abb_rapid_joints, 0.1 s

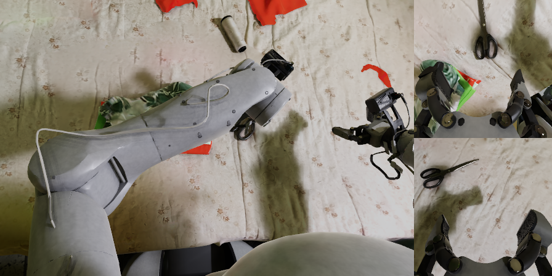R joints -99 -60 109 -111 -51 -32 52, 409 -333 158, 66 36 -66, 48 -88 1, 121. L joints 28 -77 -19 -87 38 20 -71, 433 -55 165, 27 -28 -92, -71 -71 0, 106. Camera 148 198 854, 28 -19 -94, -6 -98 18
T_ROB_R: MoveAbsJ [-99.3,-60.0,108.6,-111.1,-51.4,-32.5,52.2], vmax, fine, tool0;
T_ROB_R: g_MoveTo 120.6;
T_ROB_L: MoveAbsJ [28.2,-77.3,-19.0,-86.9,37.6,20.2,-71.5], vmax, fine, tool0;
T_ROB_L: g_MoveTo 105.7;

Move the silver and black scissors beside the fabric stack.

T_ROB_R: g_MoveTo 119.8;
T_ROB_L: MoveAbsJ [29.3,-80.4,-17.0,-81.4,38.6,20.9,-68.2], vmax, fine, tool0;
T_ROB_L: g_MoveTo 106.5;
